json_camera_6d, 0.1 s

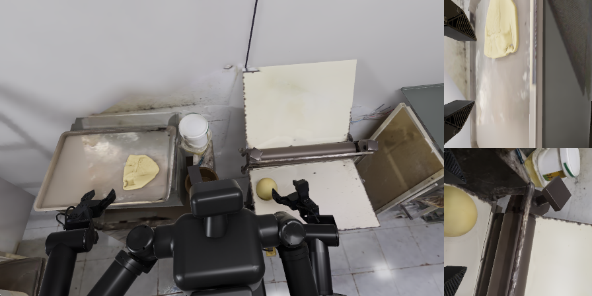R 286 176 1189, -29 -36 89, 93 -32 18, 103. L -538 198 1127, -5 -36 93, -100 3 -5, 80. Camera 1286, -2 -53 -85
{"right": {"position": [0.286, 0.176, 1.189], "rotation": [-0.218, -0.877, -0.429, 0.931, -0.319, 0.178], "gripper": 0.103}, "left": {"position": [-0.538, 0.198, 1.127], "rotation": [0.016, 0.932, 0.361, -0.998, 0.035, -0.045], "gripper": 0.080}}

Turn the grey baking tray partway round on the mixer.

{"right": {"position": [0.286, 0.176, 1.189], "rotation": [-0.218, -0.877, -0.429, 0.931, -0.319, 0.178], "gripper": 0.103}, "left": {"position": [-0.553, 0.229, 1.128], "rotation": [-0.290, 0.932, 0.219, -0.957, -0.278, -0.085], "gripper": 0.080}}
